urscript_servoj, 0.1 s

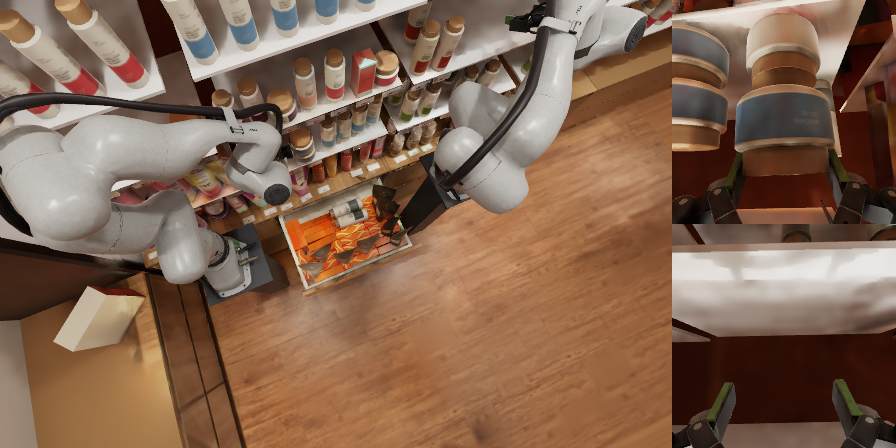R joints -55 -75 -17 -173 41 122 102, 246 -680 393, 85 0 -53, -1 100 -1, 91. L joints -92 -19 24 -166 91 130 44, 252 167 157, 77 -7 -64, 9 100 0, 76. Camera -318 148 1120, 23 -9 -97, -38 -92 -1
servoj([-0.9672, -1.3123, -0.2904, -3.0181, 0.7143, 2.1239, 1.7843]) # right
rq_move(0) # right
servoj([-1.6024, -0.3286, 0.4118, -2.9010, 1.5801, 2.2667, 0.7656]) # left
rq_move(43) # left

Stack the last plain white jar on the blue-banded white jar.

servoj([-1.6048, -0.3191, 0.4095, -2.8995, 1.5776, 2.2659, 0.7602]) # left
rq_move(155) # left
